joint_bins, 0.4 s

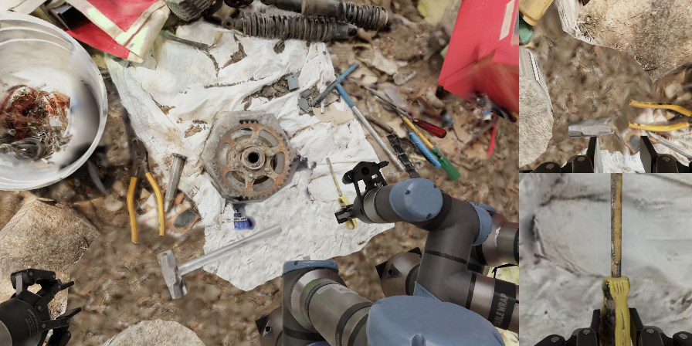R joints -39 -68 -152 -52 93 51, 237 -75 31, -6 -1 -100, 0 -100 1, 28. L joints -21 -93 -95 -97 85 -16, 306 531 249, 0 -26 -96, 100 -8 2, 42. Camera 365 302 899, 5 -22 -98, -34 -92 19

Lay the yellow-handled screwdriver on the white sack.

128 126 127 132 128 128 2 128 128 128 128 128 128 123
